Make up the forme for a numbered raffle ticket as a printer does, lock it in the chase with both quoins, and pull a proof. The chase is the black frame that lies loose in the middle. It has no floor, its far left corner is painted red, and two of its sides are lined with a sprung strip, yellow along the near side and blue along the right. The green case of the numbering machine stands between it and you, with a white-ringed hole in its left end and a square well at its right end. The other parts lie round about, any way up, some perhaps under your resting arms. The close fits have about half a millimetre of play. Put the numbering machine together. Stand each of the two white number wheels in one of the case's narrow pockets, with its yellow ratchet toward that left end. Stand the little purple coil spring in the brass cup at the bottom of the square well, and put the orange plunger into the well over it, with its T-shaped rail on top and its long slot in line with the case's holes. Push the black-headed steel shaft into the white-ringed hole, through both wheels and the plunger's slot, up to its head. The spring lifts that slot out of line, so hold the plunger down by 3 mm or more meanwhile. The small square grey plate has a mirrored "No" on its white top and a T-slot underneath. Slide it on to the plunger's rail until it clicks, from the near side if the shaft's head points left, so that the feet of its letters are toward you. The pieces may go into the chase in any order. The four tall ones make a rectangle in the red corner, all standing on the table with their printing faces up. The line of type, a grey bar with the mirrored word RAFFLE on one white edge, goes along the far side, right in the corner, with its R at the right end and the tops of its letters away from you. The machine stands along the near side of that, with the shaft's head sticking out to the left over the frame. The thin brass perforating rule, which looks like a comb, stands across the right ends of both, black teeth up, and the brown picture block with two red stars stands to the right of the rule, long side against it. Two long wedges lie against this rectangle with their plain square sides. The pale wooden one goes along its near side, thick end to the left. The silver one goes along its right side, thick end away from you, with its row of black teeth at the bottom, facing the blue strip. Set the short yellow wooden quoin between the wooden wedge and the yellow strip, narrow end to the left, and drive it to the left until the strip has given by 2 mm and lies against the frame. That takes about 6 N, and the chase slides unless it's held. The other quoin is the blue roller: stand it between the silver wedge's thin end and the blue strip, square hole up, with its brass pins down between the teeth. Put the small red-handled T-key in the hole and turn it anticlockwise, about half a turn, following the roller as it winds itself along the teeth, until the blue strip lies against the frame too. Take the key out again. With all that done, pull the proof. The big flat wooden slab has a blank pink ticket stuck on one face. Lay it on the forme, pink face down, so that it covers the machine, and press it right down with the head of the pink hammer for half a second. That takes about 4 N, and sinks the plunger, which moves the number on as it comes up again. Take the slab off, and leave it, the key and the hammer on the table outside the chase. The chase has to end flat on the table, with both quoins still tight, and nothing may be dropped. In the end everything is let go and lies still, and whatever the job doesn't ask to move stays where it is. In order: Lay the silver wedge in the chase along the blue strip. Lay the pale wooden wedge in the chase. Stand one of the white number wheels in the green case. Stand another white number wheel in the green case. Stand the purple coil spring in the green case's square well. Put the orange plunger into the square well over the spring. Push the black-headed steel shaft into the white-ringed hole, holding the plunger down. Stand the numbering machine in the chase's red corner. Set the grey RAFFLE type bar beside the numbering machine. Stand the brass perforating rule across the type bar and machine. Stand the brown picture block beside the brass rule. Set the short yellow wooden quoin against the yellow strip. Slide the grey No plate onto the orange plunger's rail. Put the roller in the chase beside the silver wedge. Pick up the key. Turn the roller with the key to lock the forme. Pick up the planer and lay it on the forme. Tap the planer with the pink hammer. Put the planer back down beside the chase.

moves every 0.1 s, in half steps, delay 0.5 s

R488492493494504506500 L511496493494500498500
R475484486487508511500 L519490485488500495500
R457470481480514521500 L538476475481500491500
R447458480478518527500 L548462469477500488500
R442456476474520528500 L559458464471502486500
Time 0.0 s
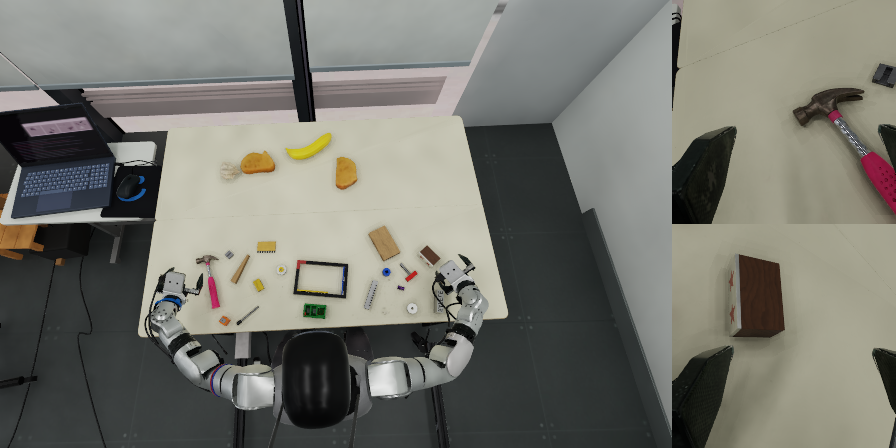C570 R588759313485564576573456552082e567719241 L386754308503552586596523483082e418721238

R444458476476520528500 L559460466471502486500
R461470481482514521500 L542470475481500489500
R469478482485512517500 L536480476483498489500
R475480482485512515500 L530482478485498491500
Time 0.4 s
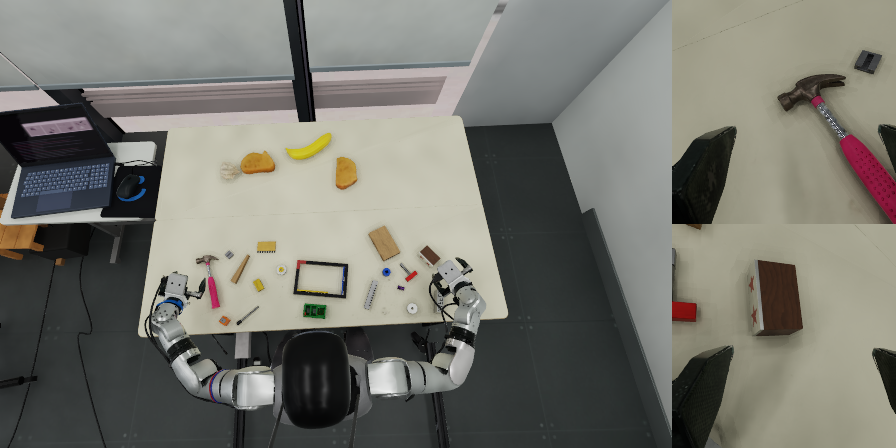C570 R582756310485570569580468551082e569717238 L391753302505562578596518480082e417719233

R475480482485512513500 L526480478484498493500
R479482486487510511500 L521484479486498493500
R484484493493506510500 L513488485490498495500
R488488493493506508500 L511490489492498495500
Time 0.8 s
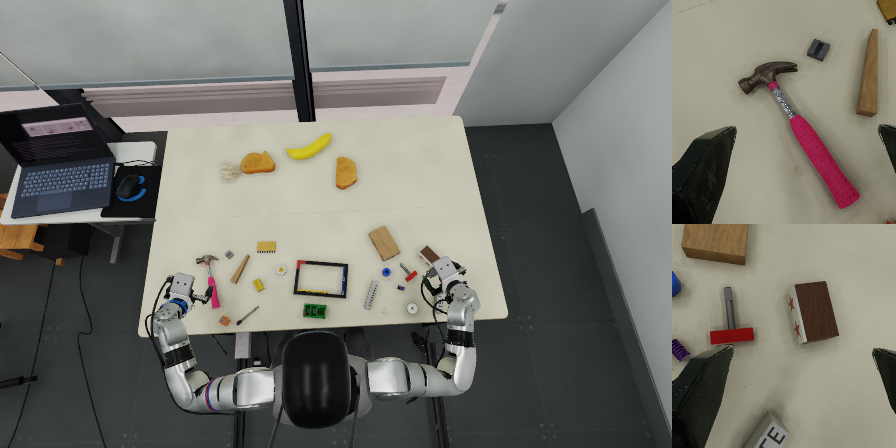C570 R574750306481576562588485546082e570714236 L399748298510572568597509477082e415715228

R490488493496506506500 L507492490494498496500
R488486493494506506500 L507492490494498496500
R490486495495506508500 L507490490
R490486495493506508500 L507490490496498498500
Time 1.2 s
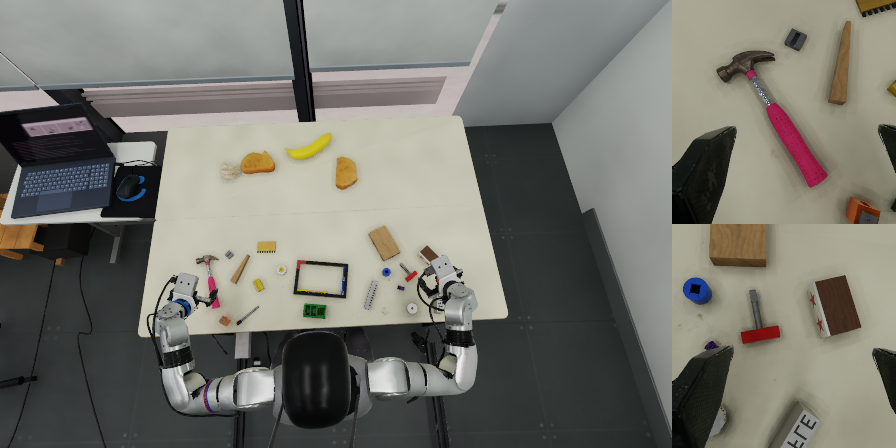C570 R570747304479579557591494542082e571713236 L404746294512578562597504476082e414713227

R492490495496504506500 L505492492496498498500
R496494498 L500494496
R500496498 L498496498
R502496500 L496496500
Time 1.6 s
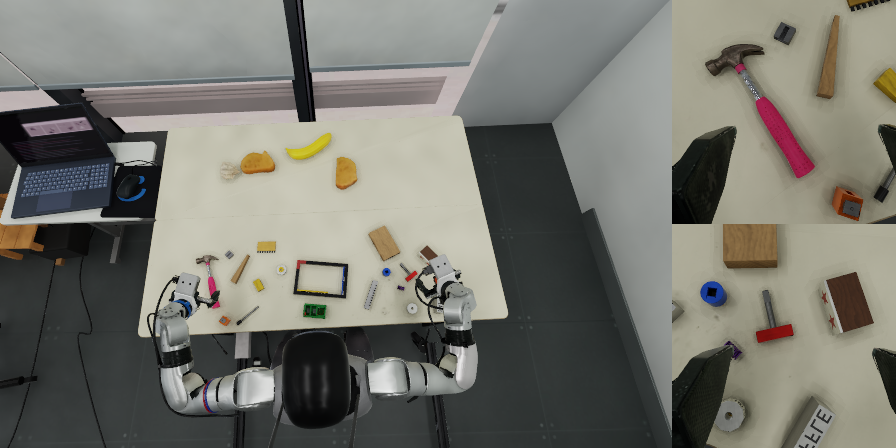C570 R568746303478581555592499539082e571712237 L406745293514580559597501475082e413712227

R502496502 L496496500
L496498500
L496498500
L496498500
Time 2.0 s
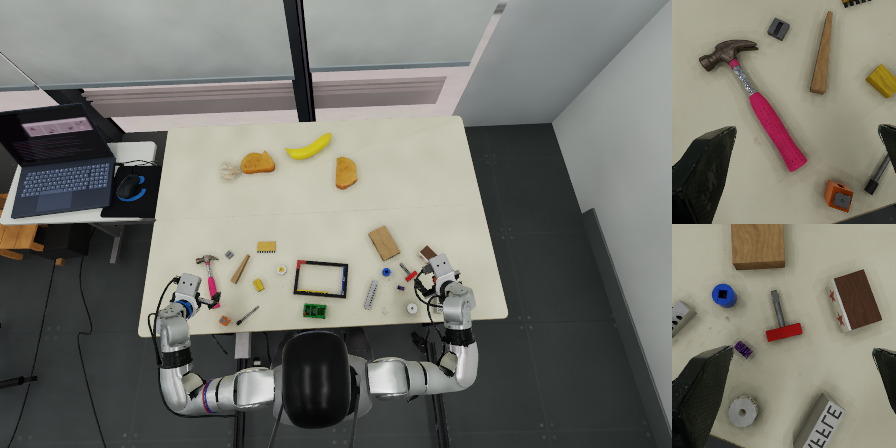C570 R567745302476582553592502538082e571712238 L406744292514581557597500475082e413711227

hold
hold
hold
hold
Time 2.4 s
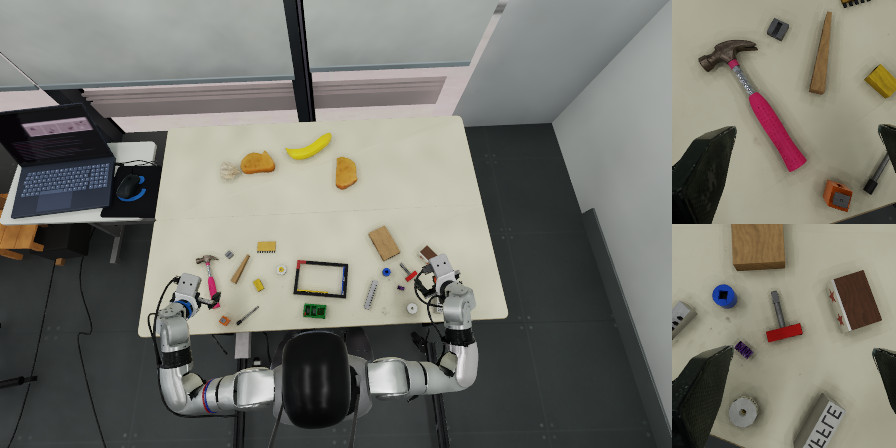C570 R567745302476581553593502538082e571712238 L406744292514581557597500476082e413711227

R482496501502490502500 L518498503502510498500
R464494501504478502500 L536496507504522496500
R442492504508464505500 L557492510506536496500
R432494501506456506500 L569492513506544496500
R428496501506452506500 L573492513508548495500
R426494501506452506500 L573492515508550495500
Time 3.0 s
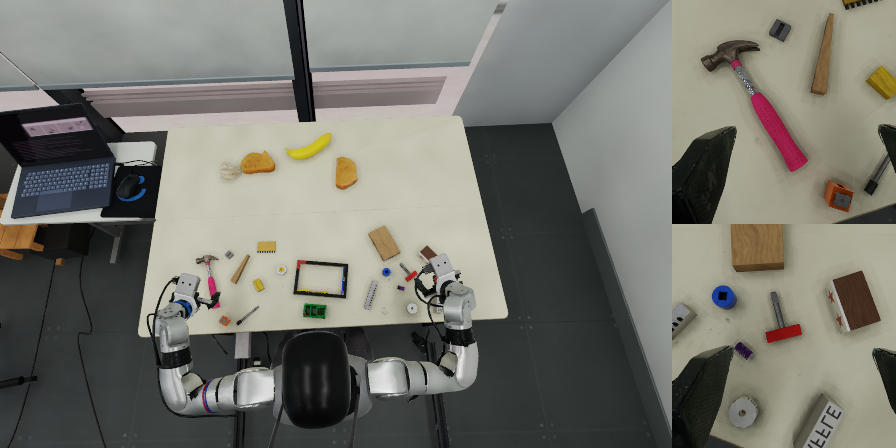C570 R567745302476581553592503538082e571711238 L406744292515580558597500476082e413711227

R424494501507452509500 L573492513508550495500
R424494501507452509500 L573494513508548495500
R426496501507452509500 L571496511506546494500
R434498499506456506500 L566496509506544494500
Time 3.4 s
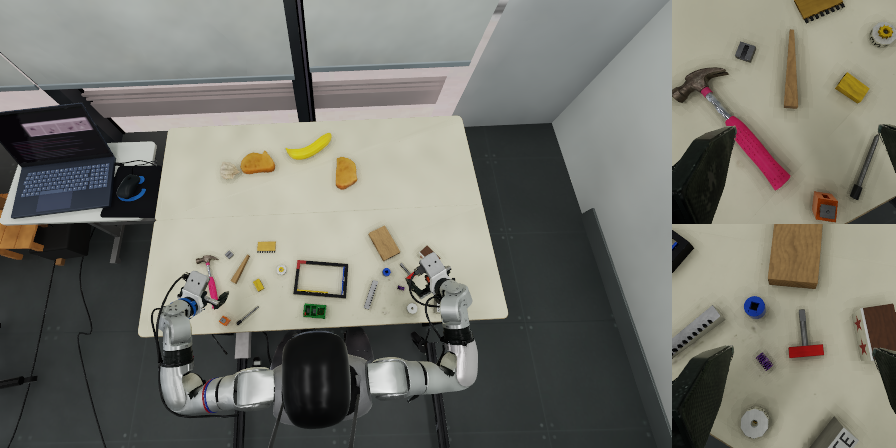C570 R557743303462578549581503558082e571711239 L416742294530577556589498455082e413710228

R454502497502470504500 L546502503504532496500
R462506495502474502500 L536506503504526498500
R468506498502478502500 L534506504504522498500
R468506500504478502500 L532504506504522498500
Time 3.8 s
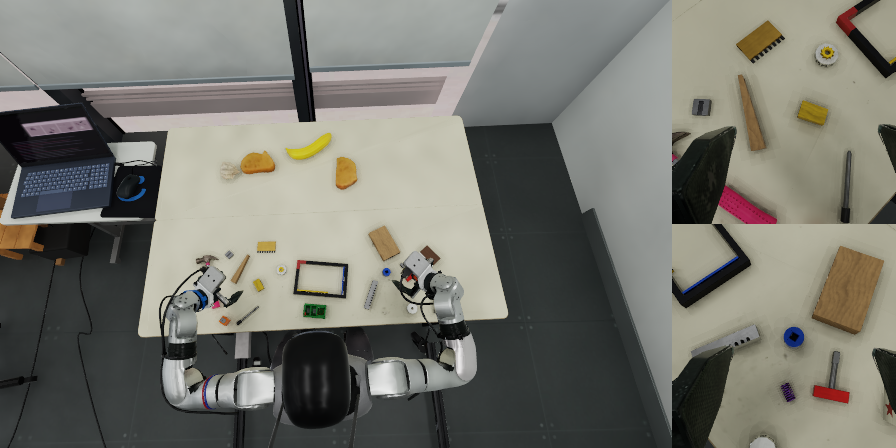C570 R544741304445573540561503579082e571711242 L429740297548573549572499431082e413710231

R472508500502482504500 L528506504502518498500
R478506500502486502500 L520506503502514500500
R486510499500492502500 L514512503502508500500
R490516497 L508516503
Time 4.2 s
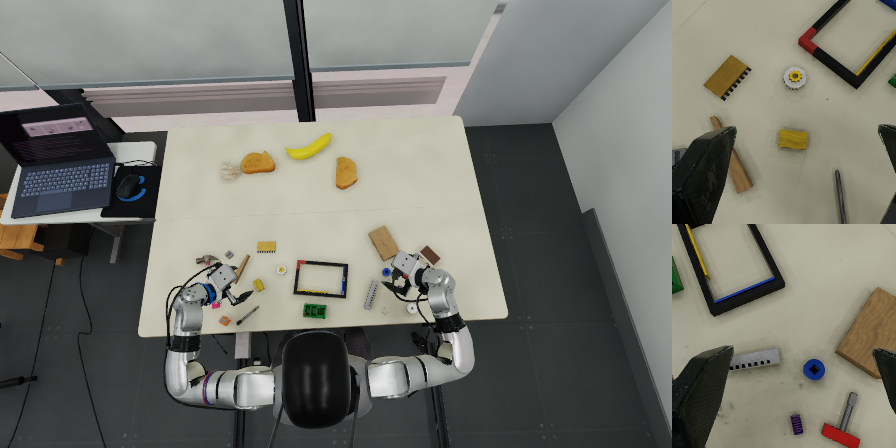C570 R536740304437571531546502589082e570711245 L437739298558570542559499419082e413711234

R492520499500496502500 L506518502
R494520500 L504518502500504502500
R496516500 L502514502
R496508500 L502508502
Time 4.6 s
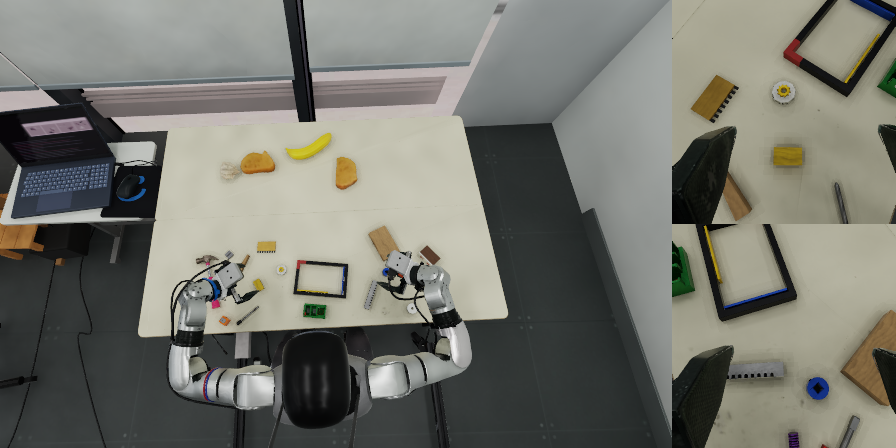C570 R533741304433570527539502592082e569712247 L440740298562569537552499415082e414712237

R496506498 L504504500
R496504498 L504500500
R496504498 L504500500
R496504500 L504500500
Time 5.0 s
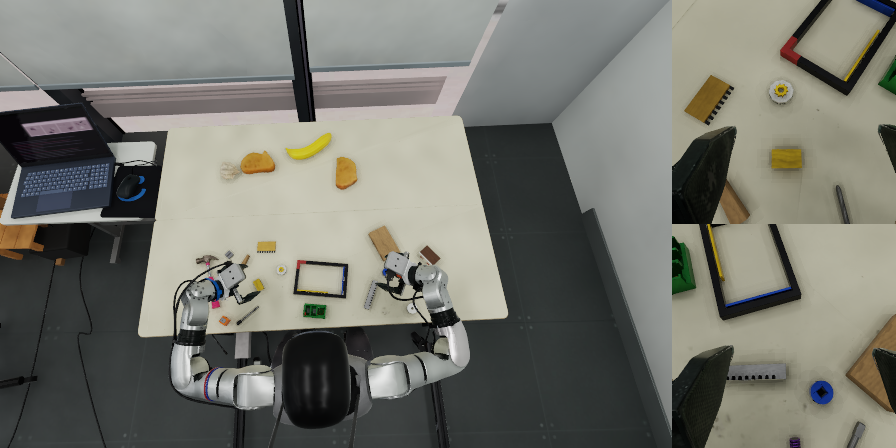C570 R532743304433569525537502593082e569713248 L441743298562569537551499414082e414713237

R496502500
hold
hold
hold
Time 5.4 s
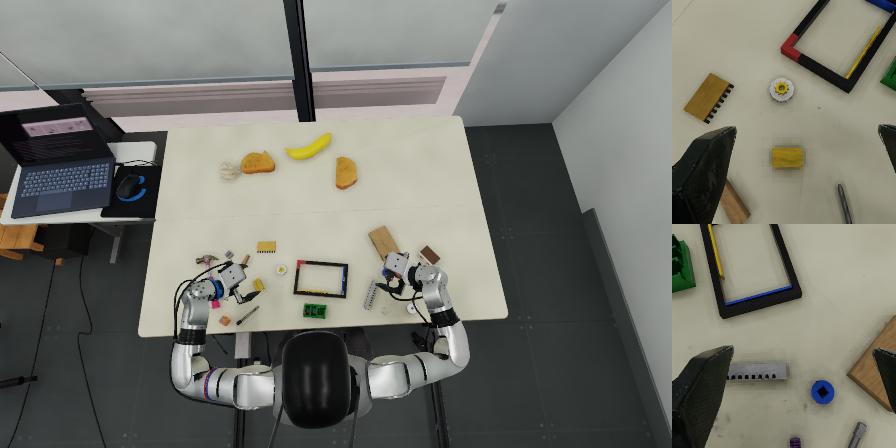C570 R532744304432569525537503593082e569713248 L441743298562569536551499414082e414713237

hold
R498506498502488494463
R498510496505476488463
R499514492507464484476
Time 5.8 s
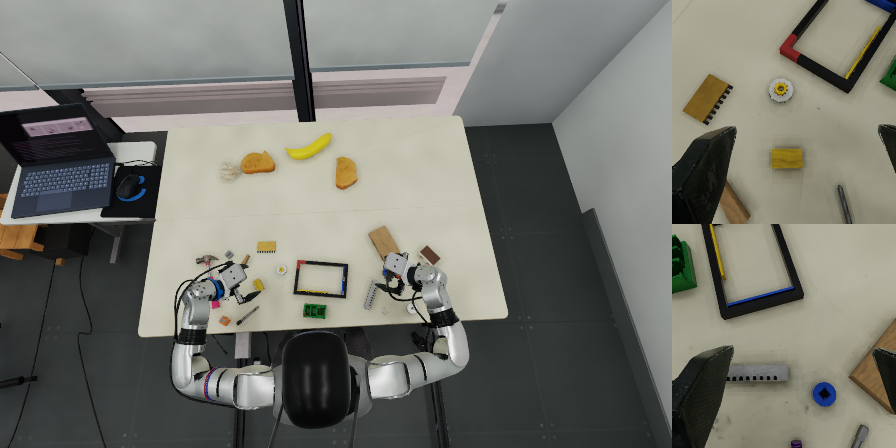C570 R532744304432569525537503593082e569713248 L441743298562569536550500414082e414713237

R503516490507460482494
R503520490507458480500
R503520490507458480500
R503520488507458480500
R501520488505458480500e498482522
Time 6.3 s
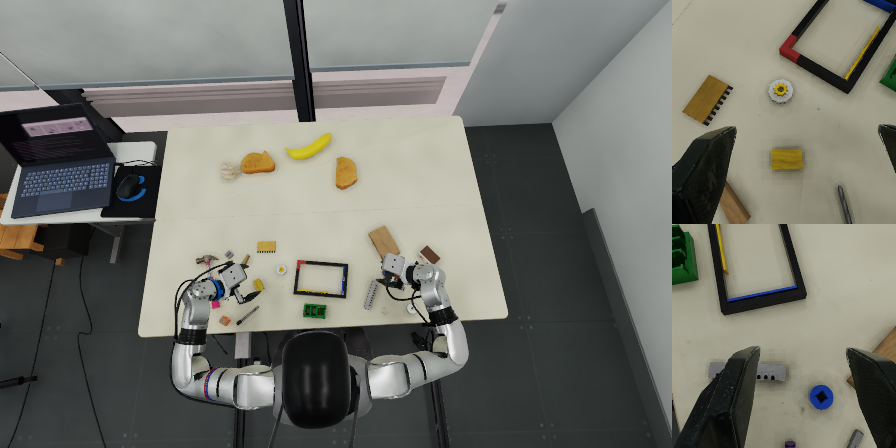C570 R531745303433572519526499596046e568713249 L441743298562569536550500414082e414713237

R501520490505458480500e496478524
R503520488505458480500
R501522486505458482500
R503520488505458482500
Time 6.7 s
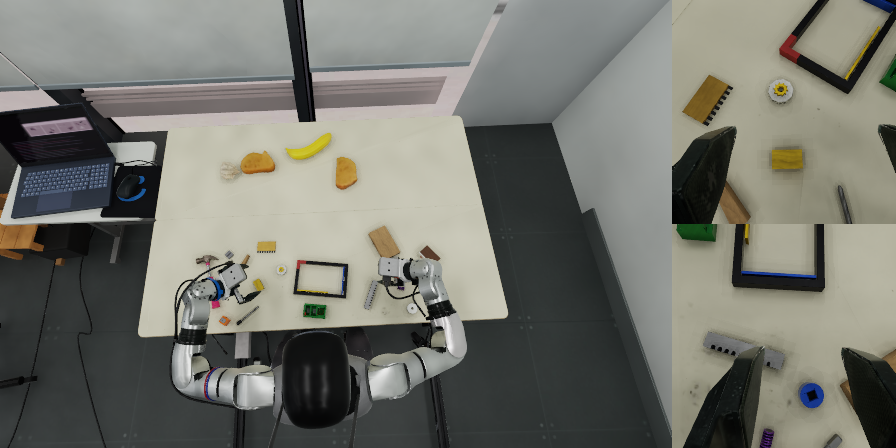C570 R531748302438578507501492600045e567712253 L441743298562569536550500414082e414713237

R503518490507456482500
R505518492507458482500e492482524
R505518492507458480500e492478524
R503522488505458480500
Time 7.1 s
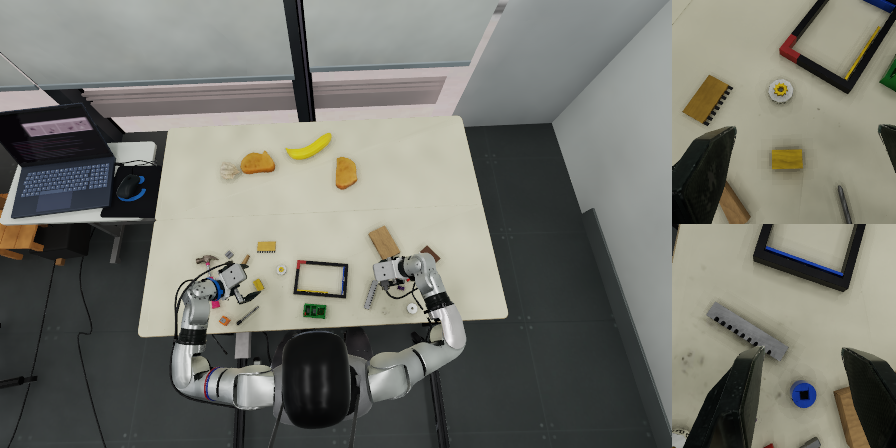C570 R530751300446584496475489596045e566710257 L441743298562569536550500414082e414713237

R499522488505458482500
R501520492505458482500
R503516492507458482500
R504516494507458480500e488480521
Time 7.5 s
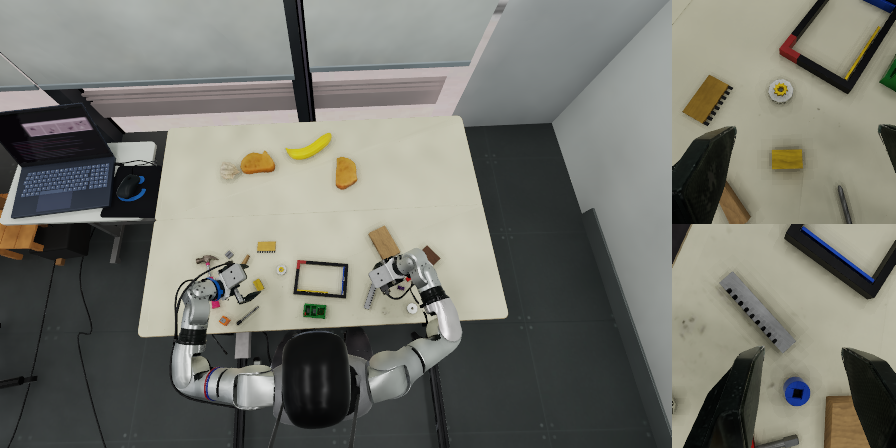C570 R531754299459590488449489585045e564710261 L441743298562569536550500414082e414713237

R504516494507458480500e490476521
R502516494507458480500
R505524488503460482500
R500522494507460482500
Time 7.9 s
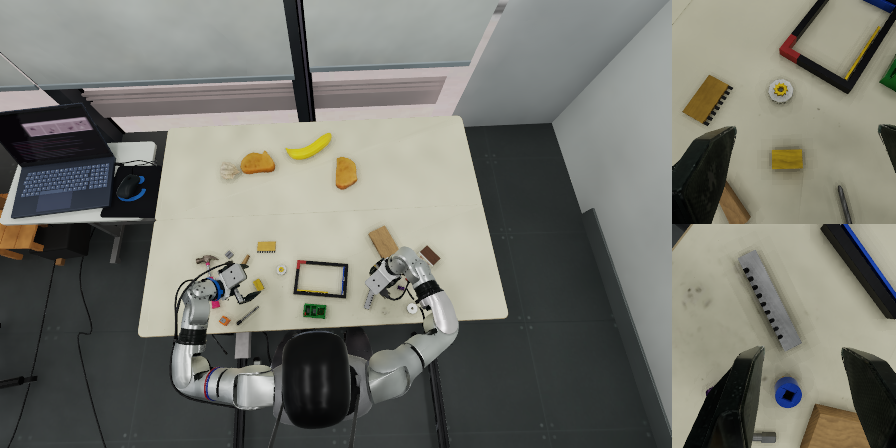C570 R530757298472594482428491569045e562708265 L441743298562569536550500414082e414713237

R502514498505472488500
R502512500505486492500e495486510
R500512502502494498500e495484510
R502516502
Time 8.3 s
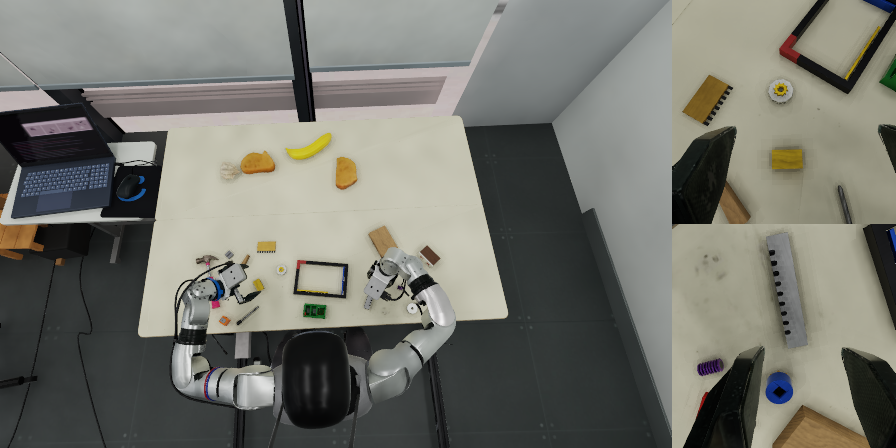C570 R531760296488597481412498548045e560706268 L441743298562569536550500414082e414713237

R504520498498498498500
R502514502
R500508502
R502504500
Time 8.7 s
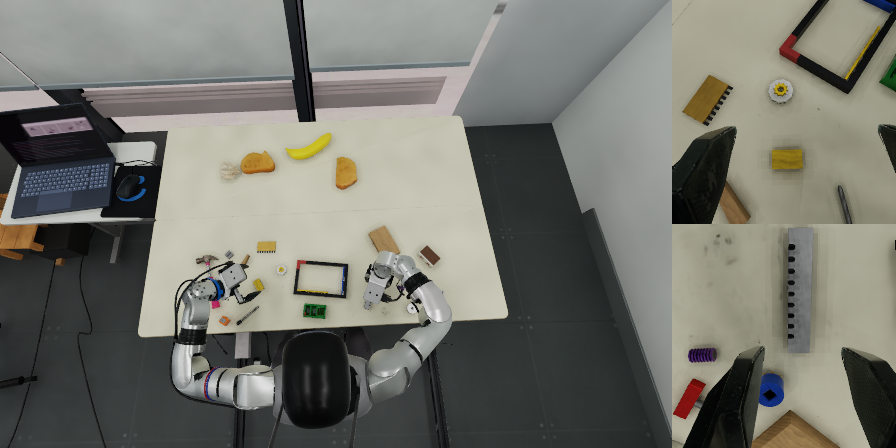C570 R530762296495598483407501536045e559706269 L441743298562569536550500414082e414713237

hold
hold
hold
hold
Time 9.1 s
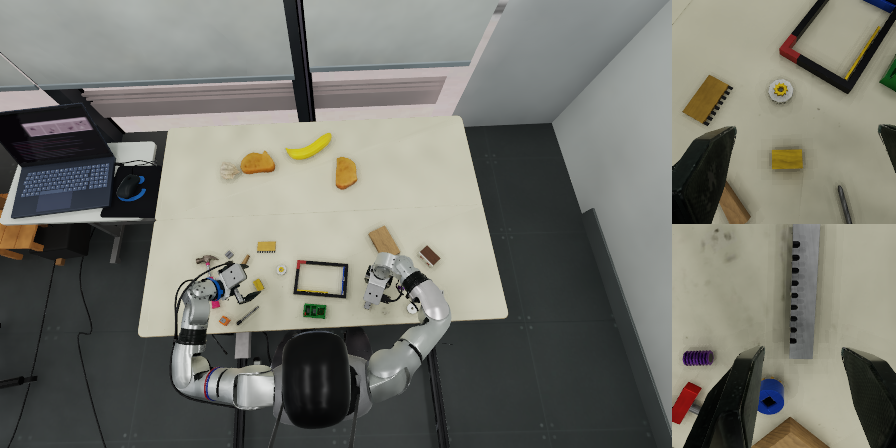C570 R531765296496598483406502535045e558706270 L441743298562569536550500414082e414713237

R498514498
R496528496
R494536494
R496534494
R496528496502502498500
R496518498
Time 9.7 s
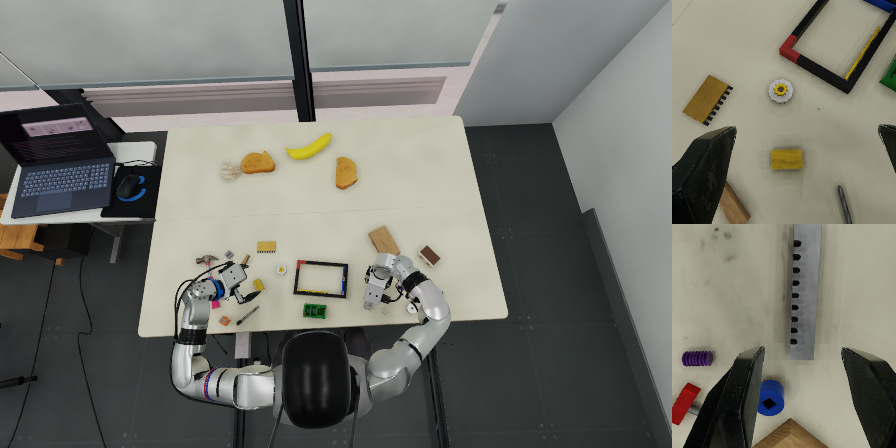C570 R531766296496598483406502535045e558707270 L441743298562569536550500414082e414713237

R498516500
R496516498
R498516498
R500516498
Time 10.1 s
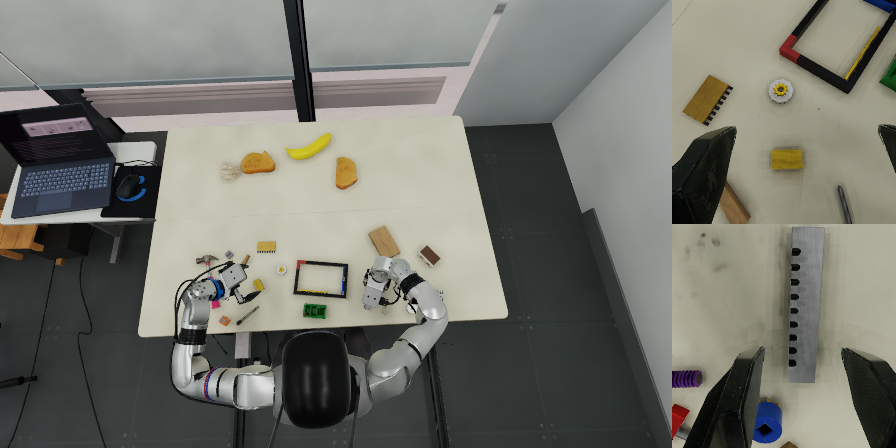C570 R530772295496598483406502535045e557709270 L441743298562569536550500414082e414713237

R500516498
R500514498
R500508498498502500493
R498504498498500500493
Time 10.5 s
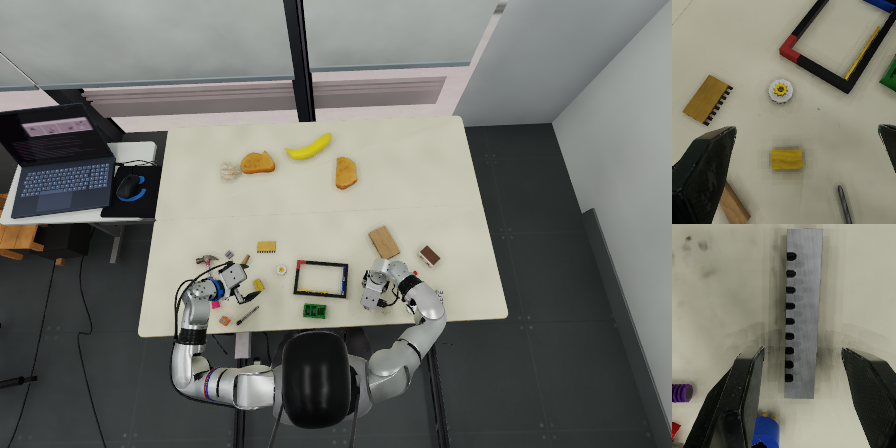C570 R529774294496598483407502535045e556710270 L441743298562569536550500414082e414713237

hold
hold
hold
hold
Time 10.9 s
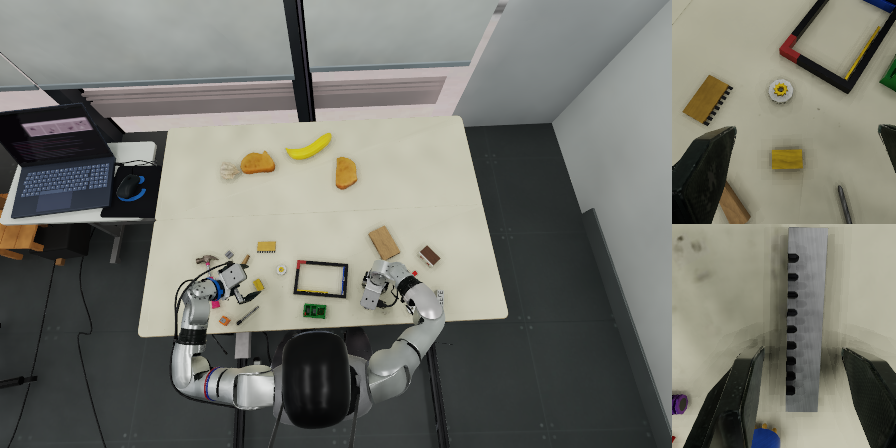C570 R529776294496598483407502536043e556711270 L441743298562569536550500414082e414713237

R500500500500500500470
R500500500500500500470
R500500500500500500482
R500500502500500500491
R500500500500500500491
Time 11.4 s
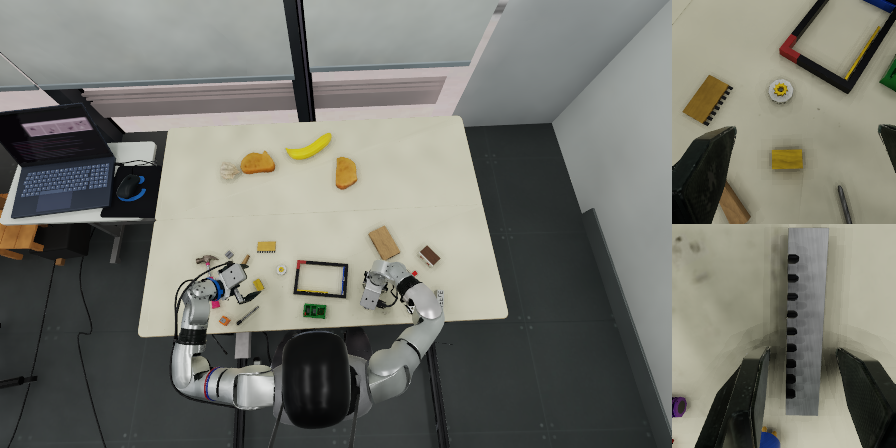C570 R529777294496598483407503536039e556712270 L441743298562569536550500414082e414713237

R500500500500500500491
hold
hold
hold
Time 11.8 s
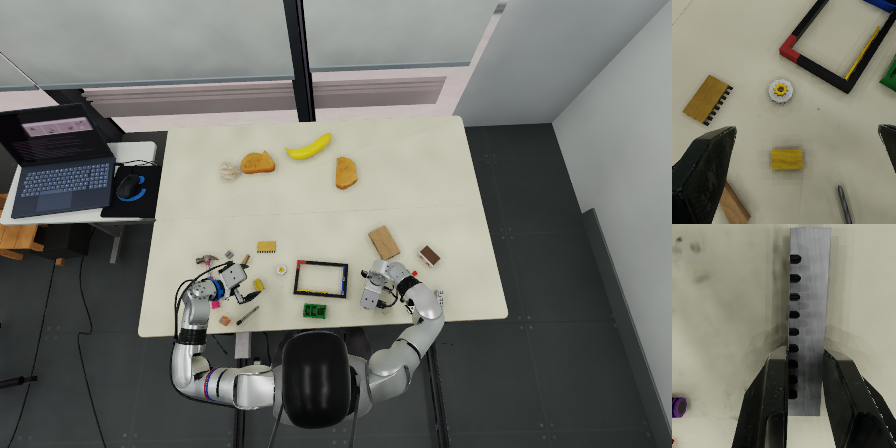C570 R529777294496598483407503536018e556712270 L441743298562569536550500414082e414713237

hold
R500484500 L508500501510508503460
R500466500 L518500501520518503460
R474450506503498512490 L524500502528526508472
R447440516506498525490 L524500504530528508491
R447452516504498524490 L516500501522522508500
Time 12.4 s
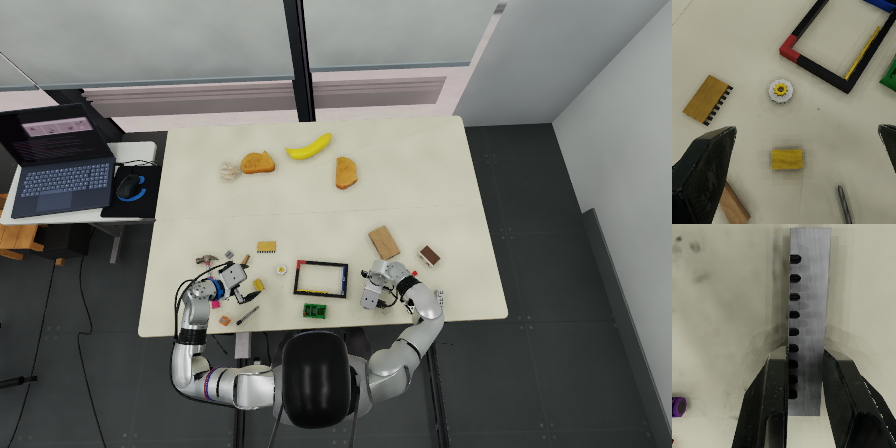C570 R529777294496598483407503536018e556711270 L441743298562569536550500414082e415714237

R441458518506498528490 L518502499520522507500
R434462521508496533490 L516504499520522507500
R430466521508494533490 L518506499520520505500
R424462523508494535490 L518506499520520505500
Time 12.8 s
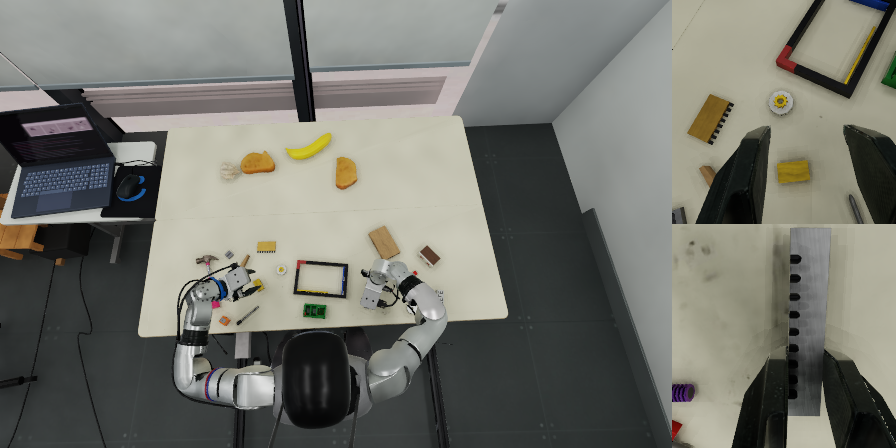C570 R526771294492598484406498534018e557709270 L445743299565566537539513409041e415715236

R424460525507496537490 L518504499522522508500
R430462521508496535490 L516504497520520507500
R428460521508496535490 L518502499522522508500
R424458525507494537490 L522502500522524506500
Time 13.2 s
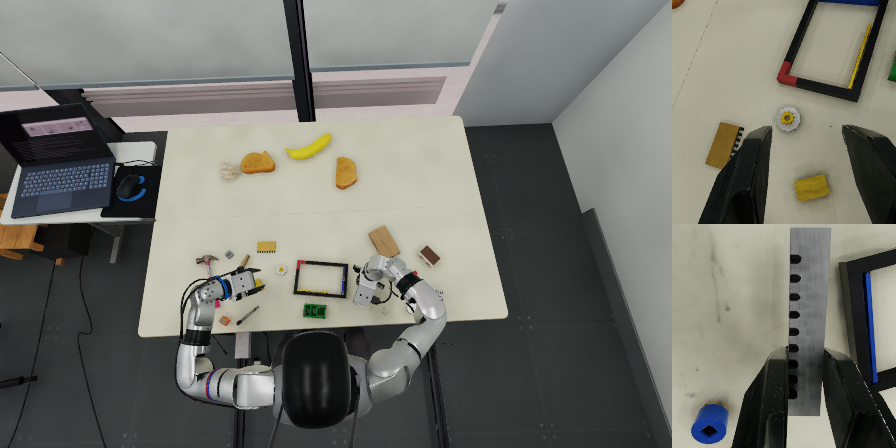C570 R517765297477596487407483532018e556709271 L448743299568564537526526407041e416717237

R428460523508494535490 L520504499520522505500
R430460523508496535490 L520504499522522508500
R426460525509496537490 L522504500524524508500
R436464522508496531490 L518504499520520505500
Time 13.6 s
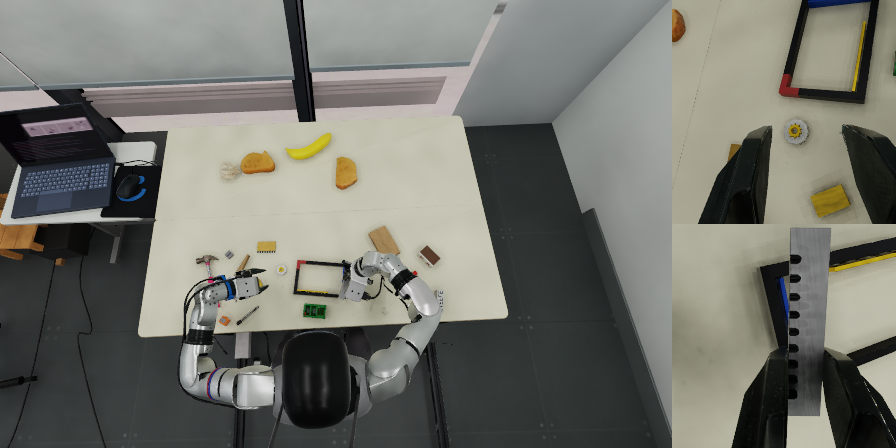C570 R505761300461591489411465528018e552710273 L451743299570562536514538409041e417718237

R461488515507498521490 L520504499522522506500
R479510511505498512490 L524504500526528508500
R485508507503498508490 L530502500530532508500
R494502506 L530504498530532508500
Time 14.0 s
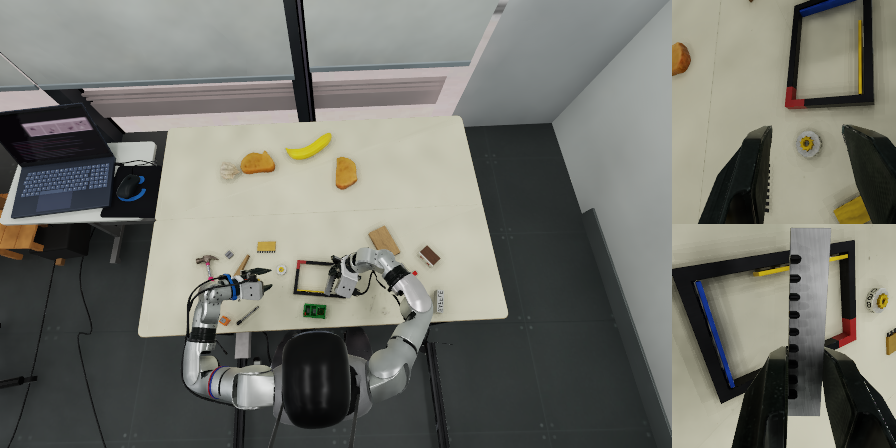C570 R492756303444582491419447524018e548711275 L455743299572560535499551414041e418720238

R496494502 L530506496530532508500
R494492502 L530504498531534510500
R494492502 L530504496531534510500
R494492502 L530506496531534510500
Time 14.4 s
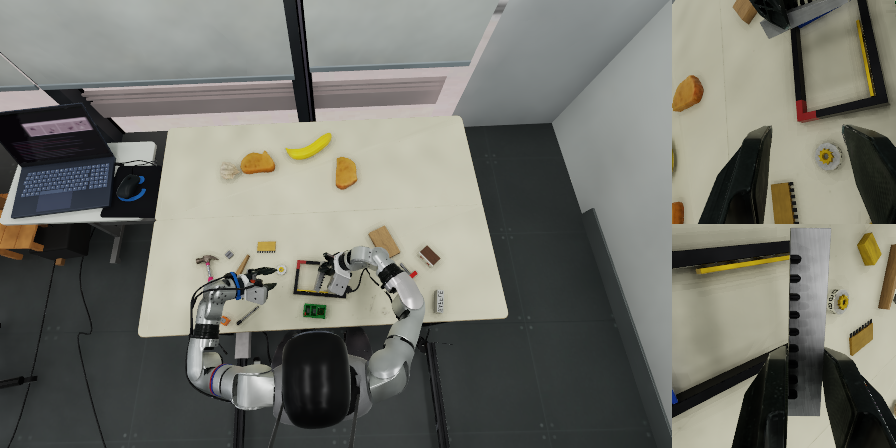C570 R488757305438578492423440522018e545712277 L459743299575558533484563424041e420721241

R494492502 L530508494530534508500
R496492502 L530506496530534508500
R496494502 L528506496530534508500
R496494500 L530506496530534508500
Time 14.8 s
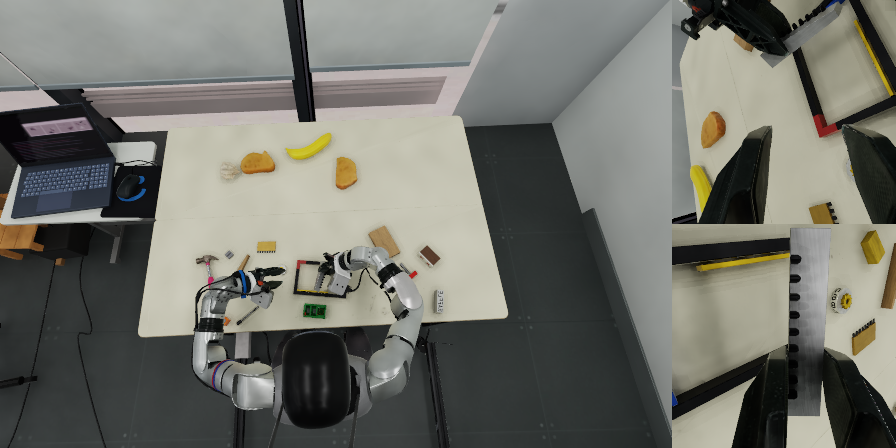C570 R488757305437578492423440522018e544713277 L464743300578556529467575443041e422723245

L530506494529534510500
L530504496531532510500
L528504496531532508500
L528504496531534508500
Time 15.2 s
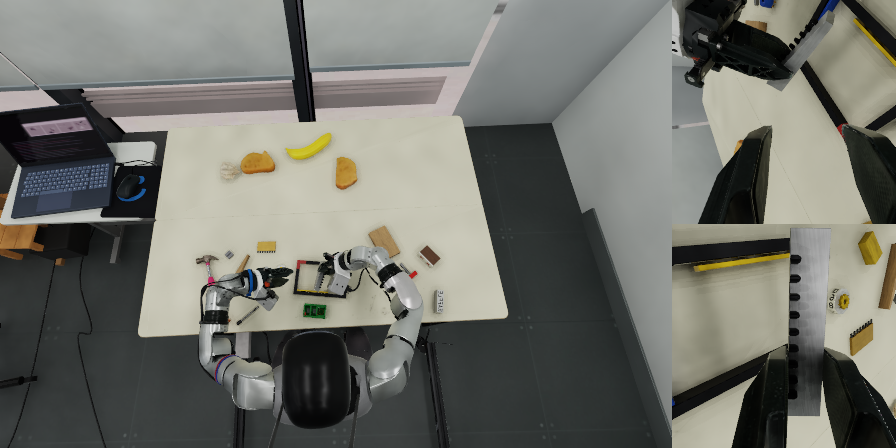C570 R487757306437577492423439521018e544713277 L469743300580555524454582466041e425724250

L526506498528532508500
L522510498524528508500e523500522
L516514497520522507500e507494513
L510518497512514507500
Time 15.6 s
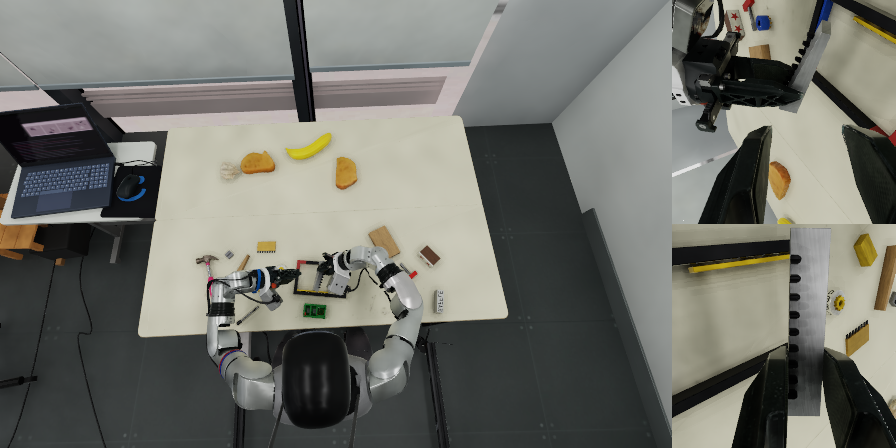C570 R487756305436577492424439521018e544713277 L474744300581555519445583492041e429725255

L506518496508508505500
L508518497502506502500
L506516496
L506512494
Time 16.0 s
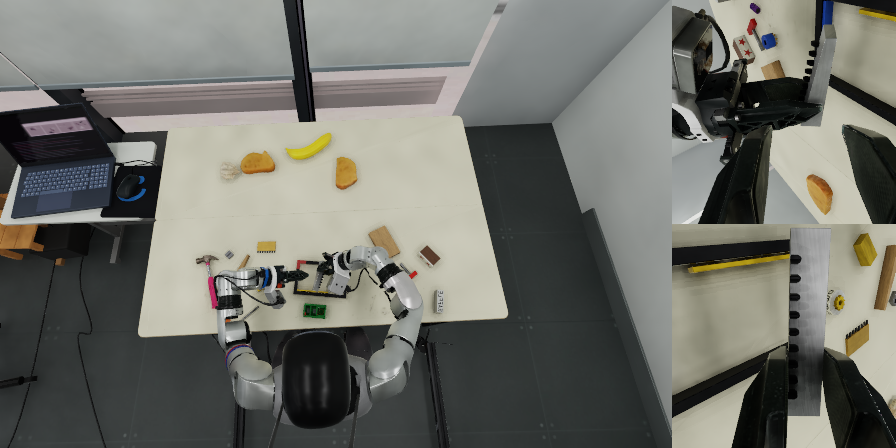C570 R487756305436577492424439521018e544713277 L478745300582555514443581514041e433725259

L506506494
L508502495e492496497
L508500495e492496497
L508502495
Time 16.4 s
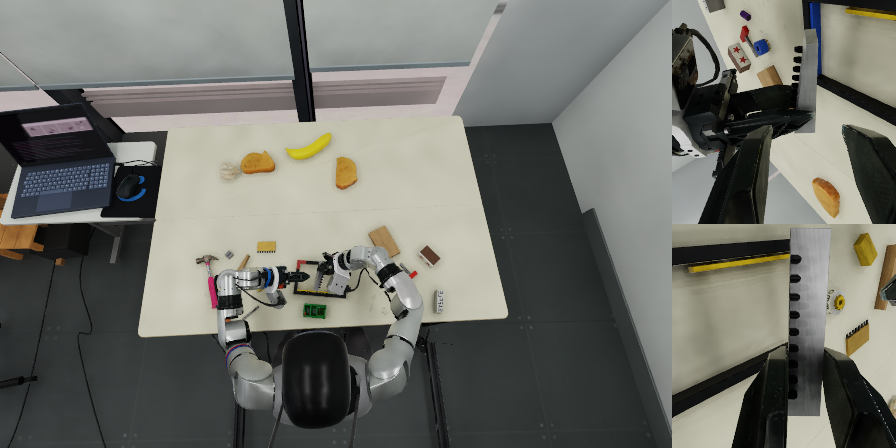C570 R487756306436577492424439521018e544713277 L478748300581557514442579518041e433725259

L510496495
L504498496
L504500496
hold
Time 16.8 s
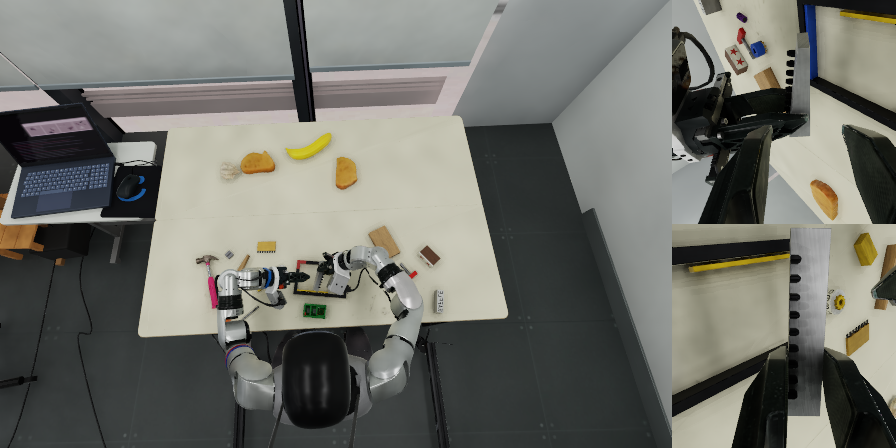C570 R487756306436577492424439521018e544713277 L478749300580558514440578518041e433725259

hold
hold
hold
L510508505
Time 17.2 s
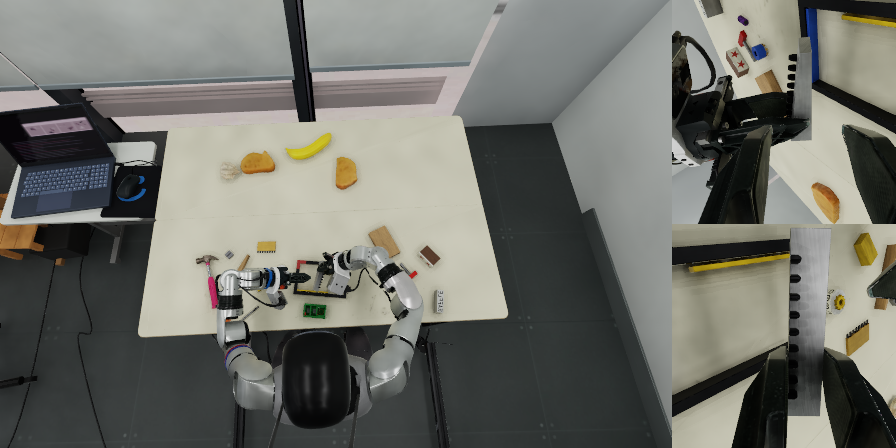C570 R487756306436577492424439521018e544713277 L479749299581557513442579518041e433725259

L521516510498498504500
L523524512498496506500
L521524510498496506500e500496504
L512516507e490490503
L514512505
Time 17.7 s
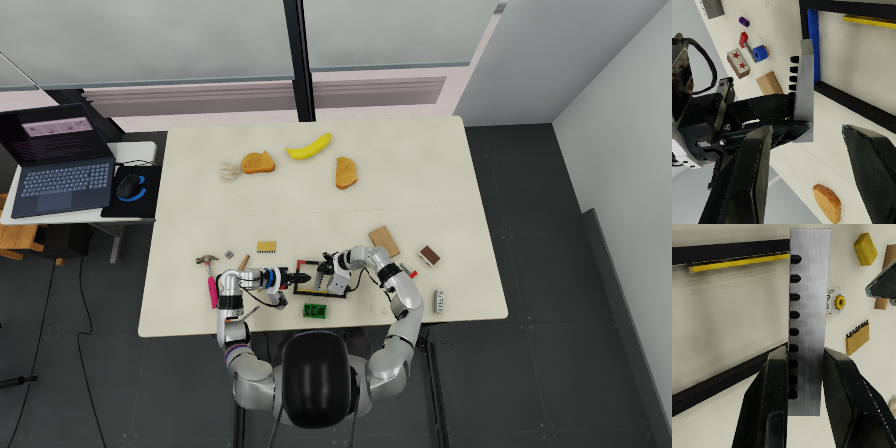C570 R487756306436577492424439521018e544713277 L480748299582556512443580519041e433725259

L520506503
L518506505
L514510505
L512512505e498492506
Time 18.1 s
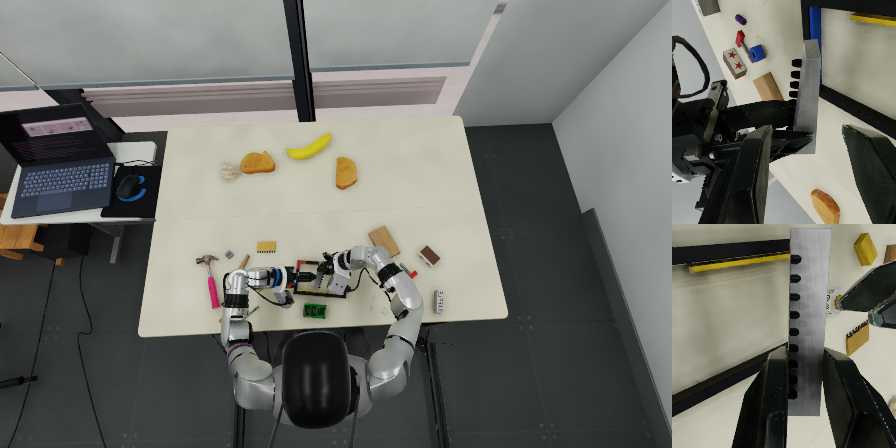C570 R487756306436577492424439521018e544713277 L483753301580559513440578516041e434726259

L512514507e496492506
L512510503
L510502503
L504498502
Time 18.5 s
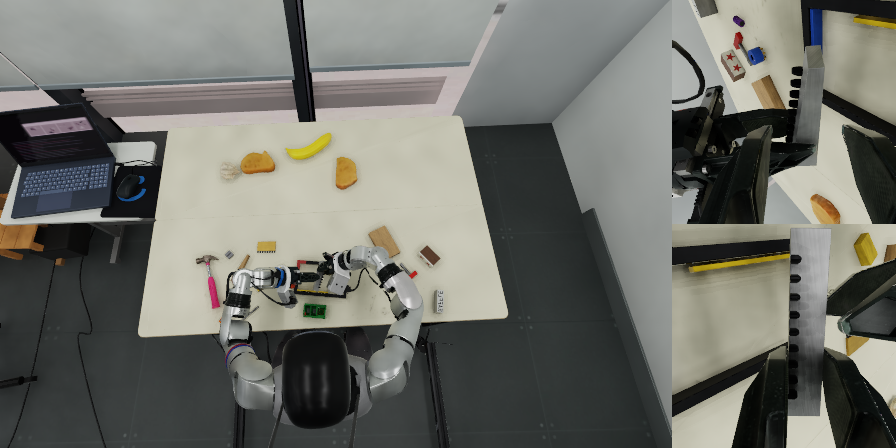C570 R487756306436577492424439521018e544713277 L486753301581558512441579517041e434725260

L502498502500500498465
L502498502500500498465
L502498502500500500478
L500500504502500502493
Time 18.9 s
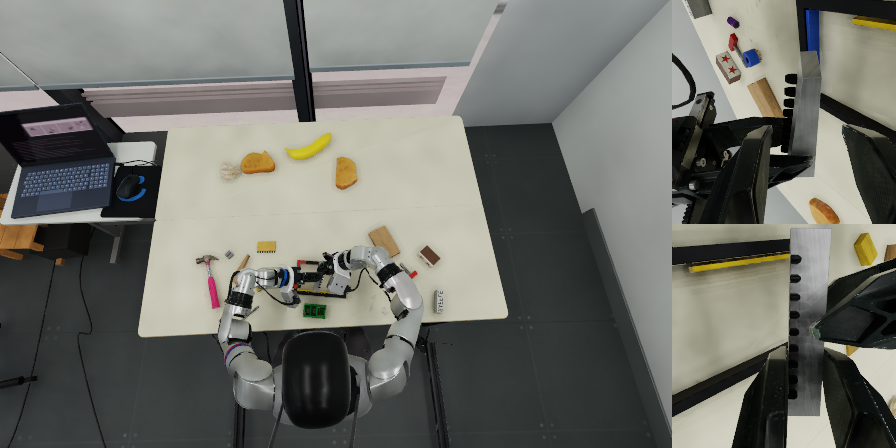C570 R487756306436577492424439521018e544713277 L487755301580558513440578517041e434725260

L500500504502500502493
L500500502500500500493
hold
hold
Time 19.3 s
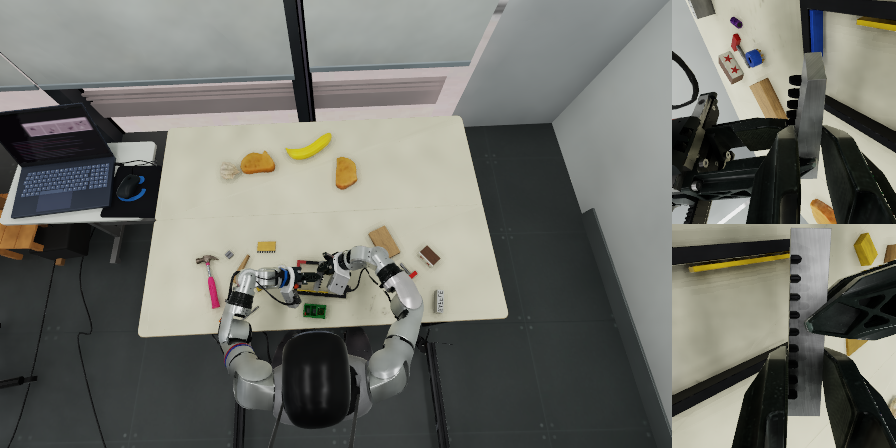C570 R487756306436577492424439521018e544713277 L488755301581558512441579517013e434725260

hold
hold
R500502500500500500514
R500500500500500500512
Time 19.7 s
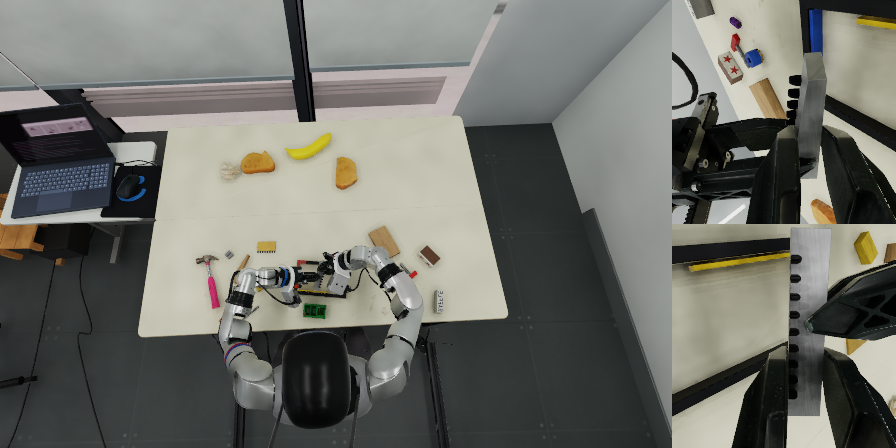C570 R487756306436577492424439522018e544713277 L488755301581558512441579517013e434725260

R510490501500500500509
R520478503
R536462505
R542454505498504502500
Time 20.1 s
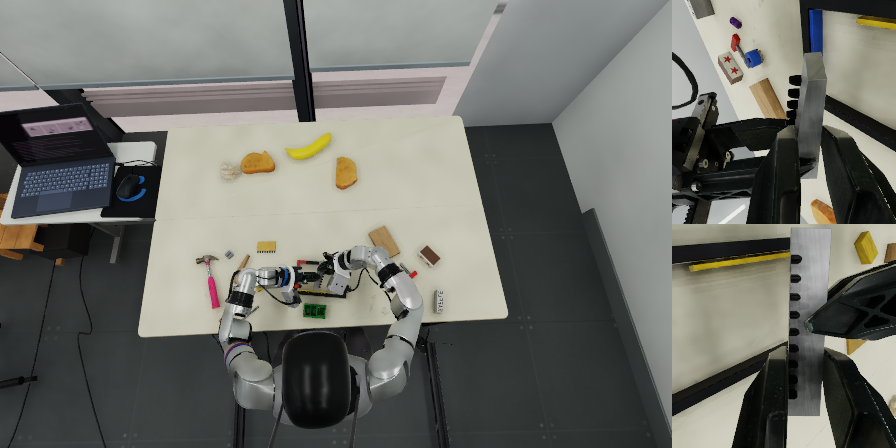C570 R487756306436577492424439521020e544712277 L488755301580558512441579517013e434724260

R556462502492518505500
R562474502485530509500
R562486500481538511500 L506504500503500512490
R560490502479540513500 L512508499504498526490
